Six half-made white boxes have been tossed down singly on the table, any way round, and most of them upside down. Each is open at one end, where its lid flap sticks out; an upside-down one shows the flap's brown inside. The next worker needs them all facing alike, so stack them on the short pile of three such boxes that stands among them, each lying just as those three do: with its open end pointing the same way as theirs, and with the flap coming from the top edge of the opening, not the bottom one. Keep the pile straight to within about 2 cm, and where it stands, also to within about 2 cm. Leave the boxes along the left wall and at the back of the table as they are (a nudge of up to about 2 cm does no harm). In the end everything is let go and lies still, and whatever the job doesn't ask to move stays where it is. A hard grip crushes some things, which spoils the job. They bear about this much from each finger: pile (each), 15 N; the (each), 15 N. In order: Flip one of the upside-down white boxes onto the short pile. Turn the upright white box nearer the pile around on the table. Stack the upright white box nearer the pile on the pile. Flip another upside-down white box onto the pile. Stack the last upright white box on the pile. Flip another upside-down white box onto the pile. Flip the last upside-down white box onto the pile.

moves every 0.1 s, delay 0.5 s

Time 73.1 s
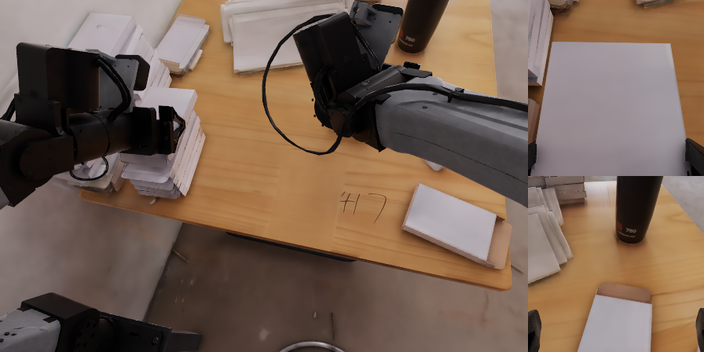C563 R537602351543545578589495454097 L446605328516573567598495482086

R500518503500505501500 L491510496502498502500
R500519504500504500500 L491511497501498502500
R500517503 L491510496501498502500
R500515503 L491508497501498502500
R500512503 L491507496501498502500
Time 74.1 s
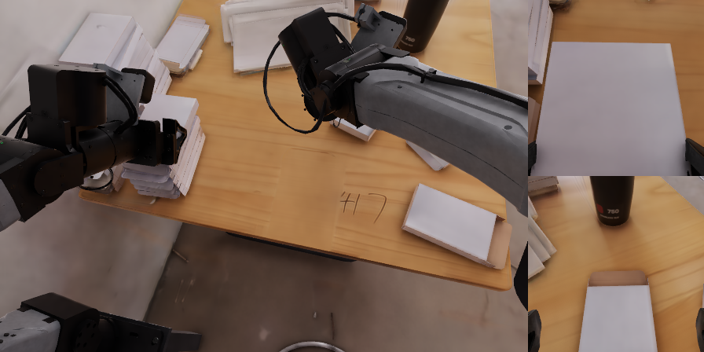C563 R538607351551551569580501440097 L445609328516571569598498480086

R500498501 L497498500
L498499500
hold
hold
hold
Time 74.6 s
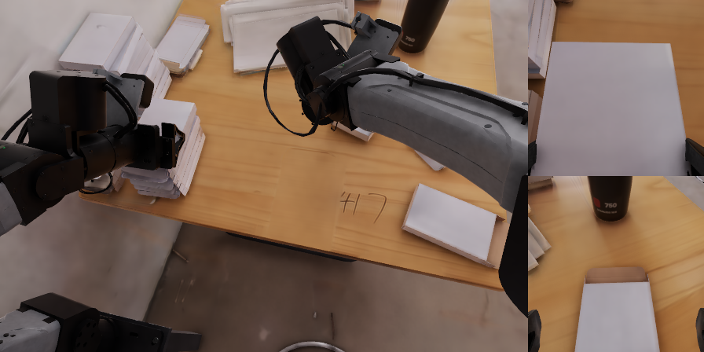C563 R538610352553551568579500439097 L444611327514572568598499481086

hold
R503498497 L500500500500500500513
R505495493 L500500500500500500513
R510492488 L500498500500500500507
R514488484 L500496500
R518476480 L500492500
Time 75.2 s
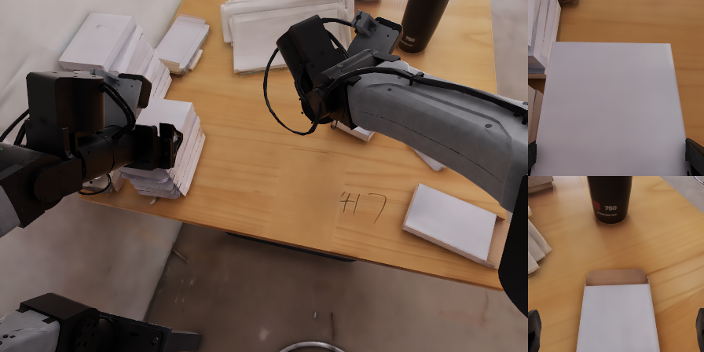C563 R538610352553550568579500439097 L443611327513571569598500481086

R521467479502498501500 L501488500
R523466478500497502500 L501481502
R523470478497495502500 L502472505
R524476479495493502500 L505461507504500499500
R526480478492492502500 L508455507504500499500
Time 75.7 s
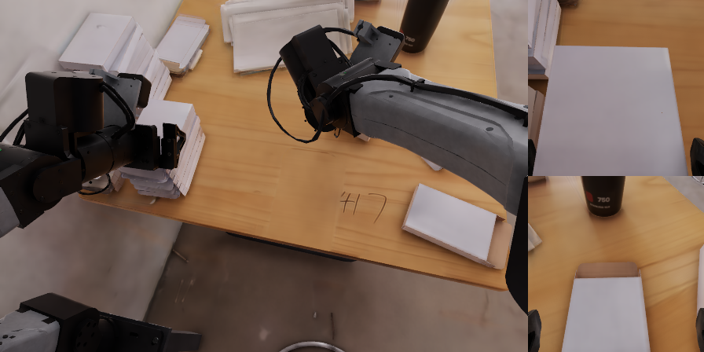C563 R540612349554551567579497439097 L443610326513571569598500481097

R522483481492491503500 L523463508504500498500
R518485482492491503500 L537473508504501498500
R516488483492491502500 L546485505
R512493487494493502500 L531492504
R512494487494493502500 L530494505500499498500
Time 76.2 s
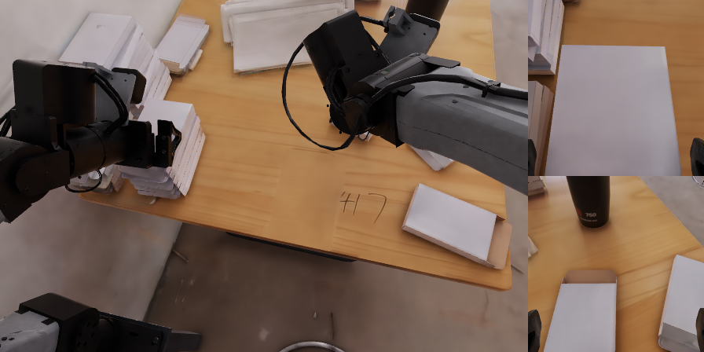C563 R546601341550552569582499442097 L442606325512573567598501482097

R514493485493493502500 L535495505501500498500
R516491483493492502500 L546497505501503497500
R513490486495494502500 L535495505501502497500
R512491486495493502500 L535495506502502497500
R512493485494493502500 L541496506502503497500
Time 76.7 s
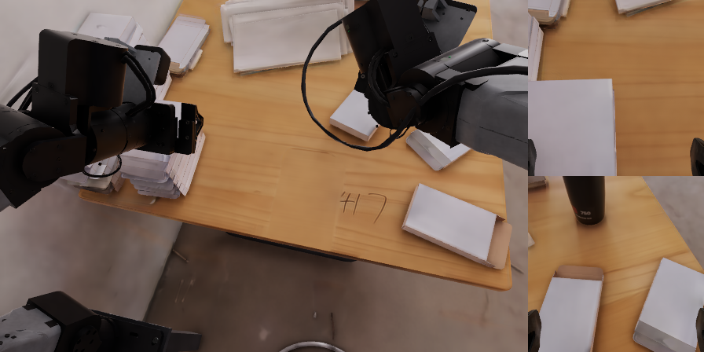C563 R551596337543558570586498449097 L454599327514571568598501478097

R515492483493492502500 L550499505502505497500
R512492486495494502500 L537499504501504498500
R511492486495493502500 L537498503501504498500
R511494485494493502500 L542497504502504497500
R513493483494492502500 L551499504502506497500
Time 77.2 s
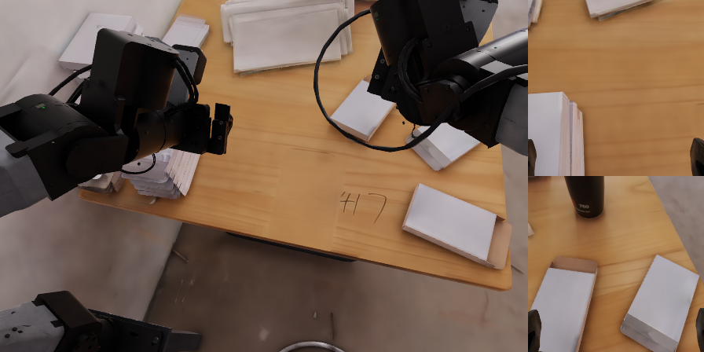C563 R554593334538562569589497454097 L467601327518571568596501473097

R511493486496494502500 L537500503501504497500
R510493485495493503500 L537500503501504498500
R511495484494492503500 L543499503501505497500
R512493484494492503500 L551501502501507497500
R511490484495491503500 L552504501501508498500
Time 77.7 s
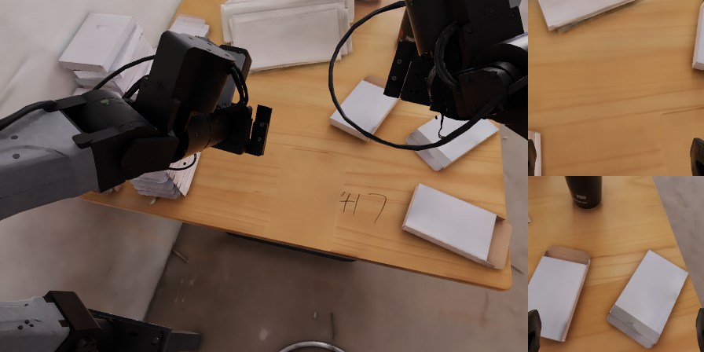C563 R557591330533567567591495460097 L482603329524570567594501465097

R510490484494490503500 L553504501501508498500
R509489485495491503500 L550502500501508498500
R509487486496490504500 L550503500501508498500
R508483487497490505500 L552503500501509498500
R507481488498491505500 L548504498501510498500
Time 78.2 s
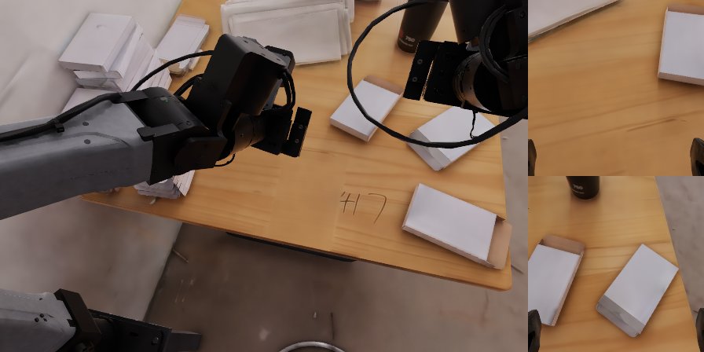C563 R561588327528571564594495465097 L496606330530569566591501458097

R506479489498490505500 L549505497501511498500
R506480488497489505500 L552505496500512498500
R505481490498491504500 L547504496500511498500
R505481489499490504500 L548506494500512499500
R505481488498489505500 L551506495501512499500
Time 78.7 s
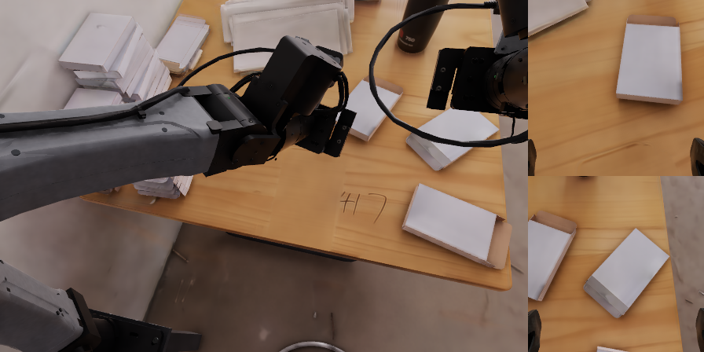C563 R565588322522578559596493473097 L513608332536567564587500451097

R505482489499491505500 L544505494501511499500
R504480490499490505500 L545507493500512499500
R504481488498490505500 L548507494500513498500
R506480487499490505500 L554507494501515498500
R506481488499490505500 L554511491500516499500
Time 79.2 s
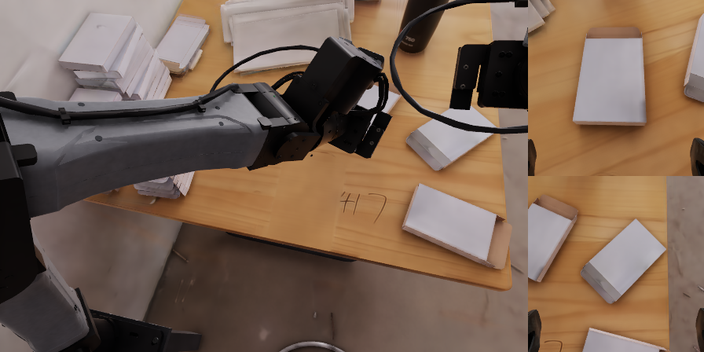C563 R568585319515583554598494481097 L527611333543566561582500442097

R504482487500491504500 L552511490500516499500
R504481488501493504500 L550511489500517499500
R504483488502494503500 L546512489500517499500
R505482488503496503500 L544513488500517500500
R505481487504496503500 L542515487500515500500
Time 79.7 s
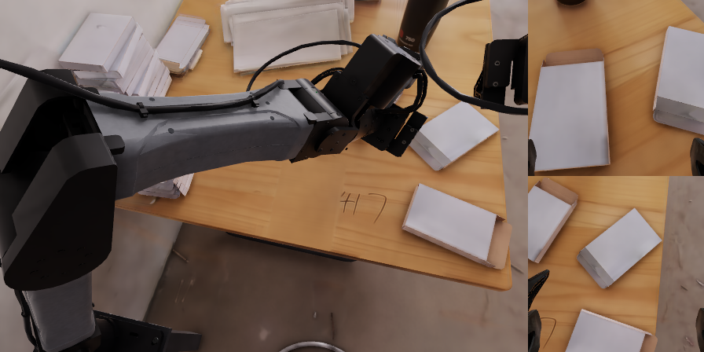C563 R572582315509586549599496489097 L542613335551564557574500433097

R505481487504497503500 L541515486500513500500
R505482488504497503500 L538515486499510500500
R504483488503497503500 L535515486499508500500
R503484489503497503500 L531515487499506500500
R503484490503497503500 L528516488498505500500
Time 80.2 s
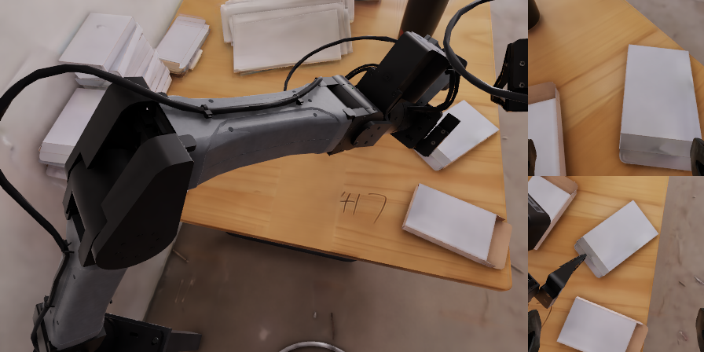C563 R574580312506588547600497493097 L557616336561562550563501422097

R502485491503497502500 L522514488498504500500
R502486491503497502500 L519515488498504500500
R501486491503497502500 L518515488498503500500
R501486491504497503500 L517514488498503501500
R501486491504498503500 L515516487498503501500
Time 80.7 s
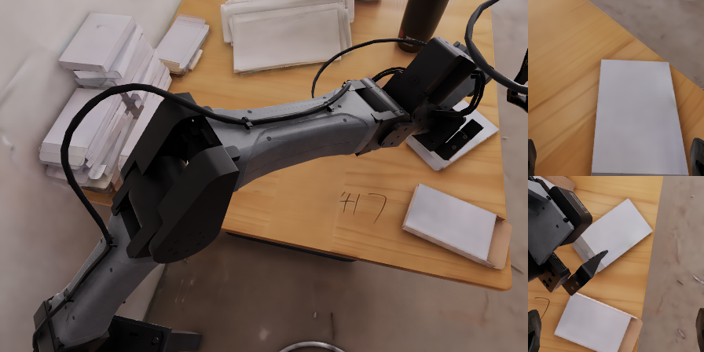C563 R577577310506588547600497493097 L567619336564561546557501418097

R502486491504498503500 L513516487498503500500
R501488491503498503500 L512515488498503500500
R501488491503497503500 L512516489499503500500
R501487490503497502500 L511518489
R501487491503497502500 L511516488
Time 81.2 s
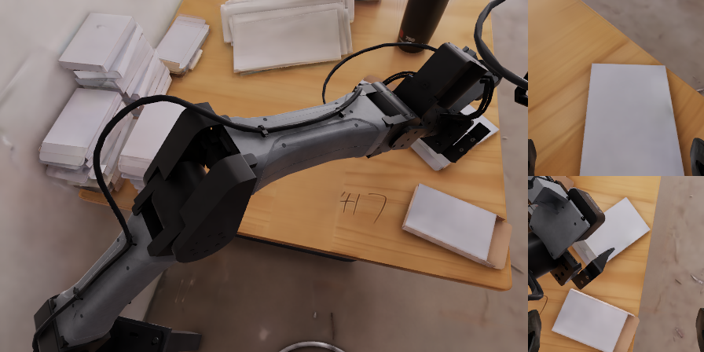C563 R578576309506588547600497494097 L570622336565562545556501417097

R500488492503498502500 L510515488498503500500
R500488493503498503500 L509515487498503501500
R499489493503498503500 L509515487498503501500
R499489493503498503500 L509516487498503501500
R499489493503498503500 L509516487498503501500
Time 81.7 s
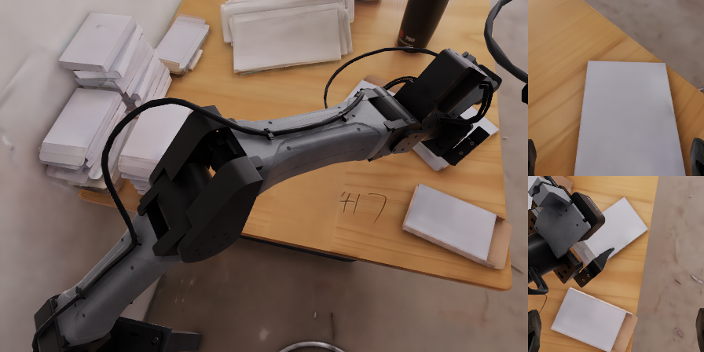C563 R579575308506588548600497494097 L571624336565561545556501417097

R499491495503498502500 L508513489498502501500
R499494497502498501500 L506504493
R499499499 L504495498
L502492501
L500495501
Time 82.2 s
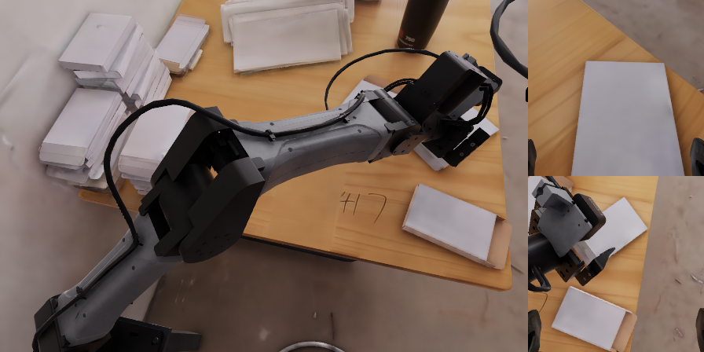C563 R579574307505588548600498494097 L572626336565562544556501417097

L499497501
L499497501
L499498501
L499497501
L500497501
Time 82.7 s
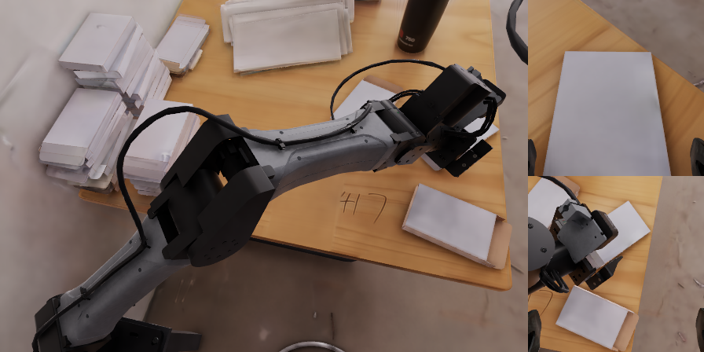C563 R579572306502586550600500496097 L574629333565562543554501416097

L500497501
L500497501
L500497500
L500497500
L500498500
L499498503
L498499506
L498500507
L499502505
L498505505
L497508505
L497510505
L497510505
L496511505
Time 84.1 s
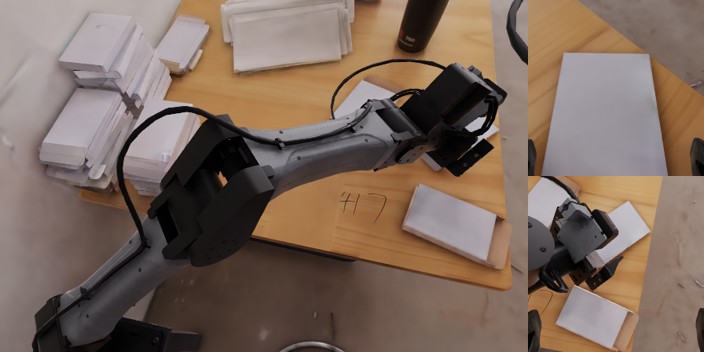C563 R579572306502586550600500496097 L574628333566562542554500416097

L496511505
L496511505
L496511505
L495512504
L495512504
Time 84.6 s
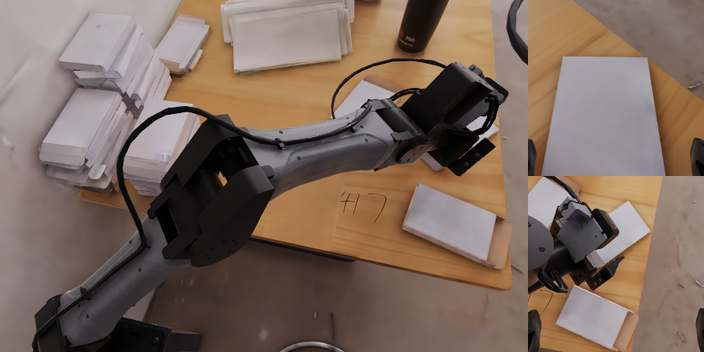C563 R579572306502586550600500496097 L575628333567562542554500416097

L495513502
L496513500
L498511498
L499507498
L500502499
hold
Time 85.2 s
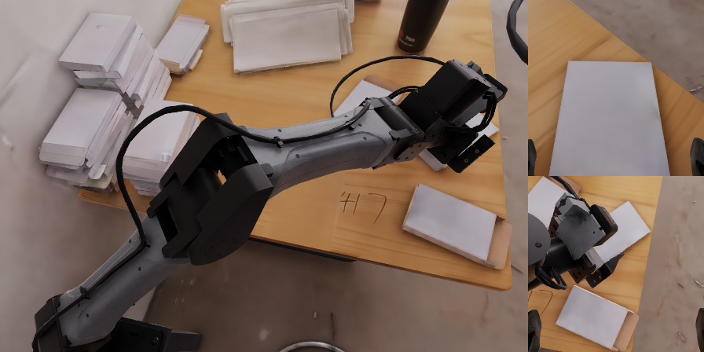C563 R579572306502586550600500496097 L574627334567561543554499416097

hold
hold
hold
hold
hold
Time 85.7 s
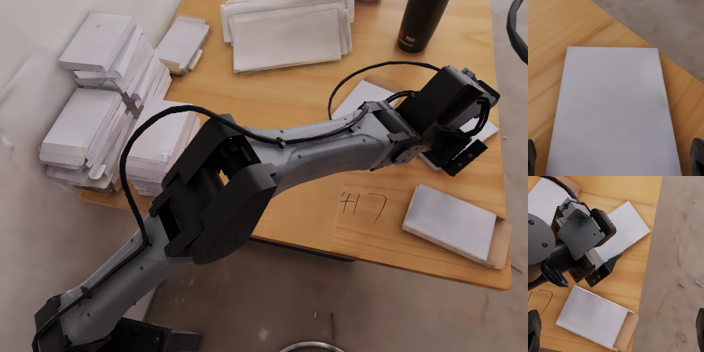C563 R579572306502586550600500496097 L573631334566563542554500416097

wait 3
L500501499
L500504499
L500506499
L500510499
L499512499
L499514498
L498514498
L499513498
L499511498
L499508498
L499506499
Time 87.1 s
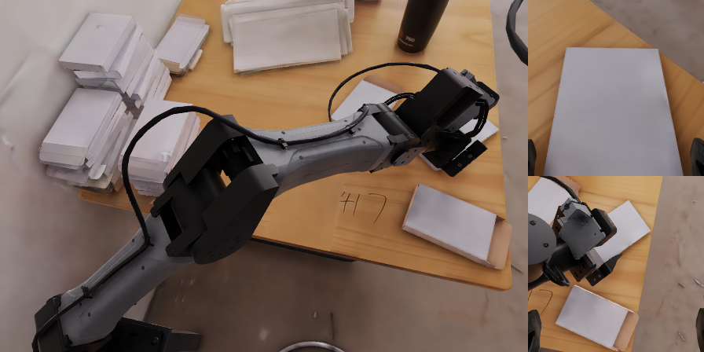C563 R579572306502586550600500496097 L574632334566562542554500416097

L499504499
L499504499
L499503499
L500502499
hold
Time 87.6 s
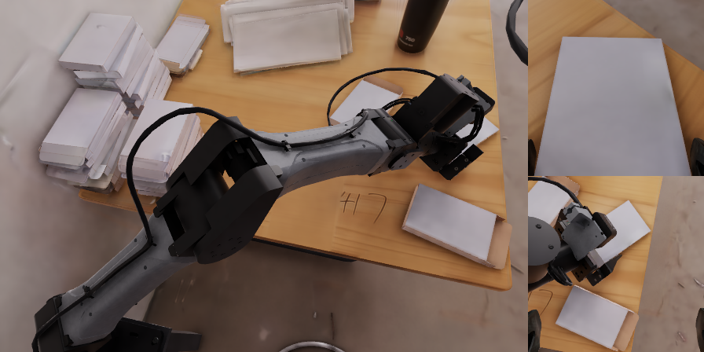C563 R579572306502586550600500496097 L574634334566562542554500416097

hold
hold
L500500499500500500495
L500500499500500500495
L500500499500500500495
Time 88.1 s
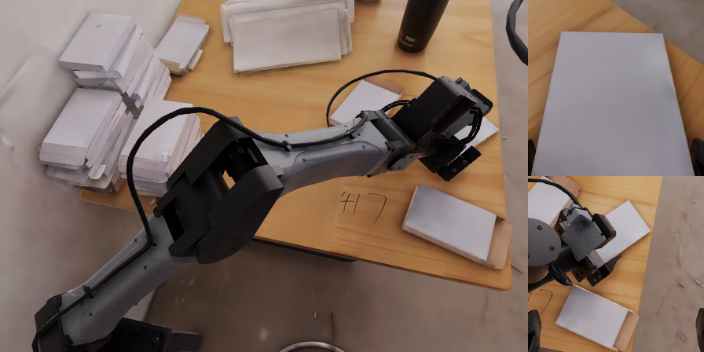C563 R579572306502586550600500496097 L573635334566562542554500416097

L500499500500500500495
L500499500500500500495
L500499500500500500495
L501499500500500500495
hold
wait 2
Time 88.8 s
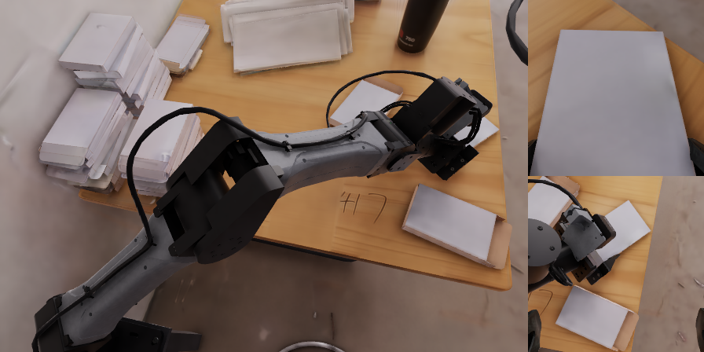C563 R579572306502586550600500496097 L573636334566563542554500416089

L500488500
L500478500
L489469500
L479459501501498498500
L473454501501498498500
R499501501 L469448505502496496500
R498502502 L465443509503494494500
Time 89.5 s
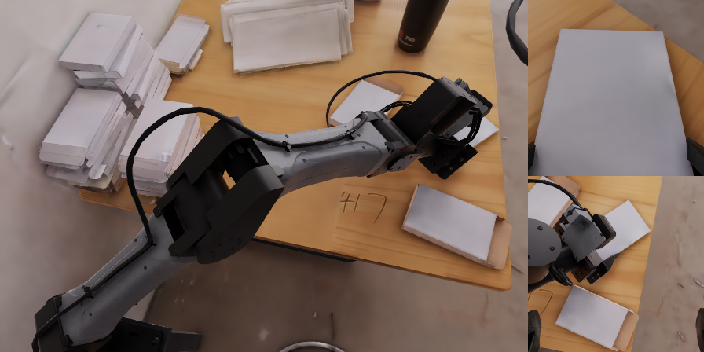C563 R579572306502586550600500496097 L573636334565564542554500416086

R497503503 L462443510504493494500
R497502503 L473450510504494494500
R494505506 L472454509503494494500
R491508509 L466458508503493495500
R489511511 L458456508503491496500
